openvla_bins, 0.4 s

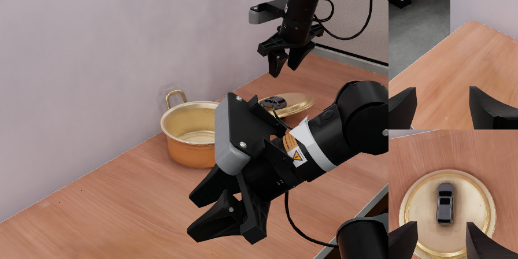R 189 -134 1128, -12 71 69, 81 -33 48, 48. L 7 98 628, -77 53 35, 3 -53 85, 55. Camera 615, -2 -85 -53

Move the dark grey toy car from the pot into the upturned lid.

done
